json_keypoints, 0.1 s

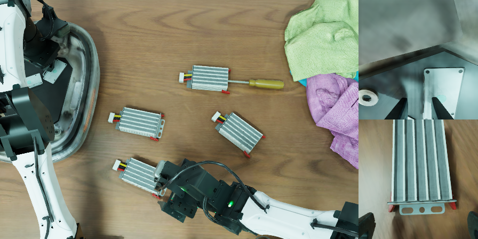R 162 43 38, 27 59 -76, 91 -42 -1, 83. L 462 357 97, -2 0 -100, -47 -88 1, 21. Camera 30 27 906, 33 -1 -94, 0 -100 1
{"right": {"points": [130.4, -27.1, 129.7, 115.5, 65.1, 38.4, 209.1, 21.7, 37.6]}, "left": {"points": [464.5, 357.5, 217.2, 452.0, 339.0, 97.5, 471.4, 375.6, 96.9]}}

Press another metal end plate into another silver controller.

{"right": {"points": [130.4, -27.2, 129.6, 115.2, 65.2, 38.4, 209.4, 21.6, 37.6]}, "left": {"points": [463.8, 358.5, 218.2, 454.6, 343.6, 98.4, 469.4, 371.3, 98.0]}}
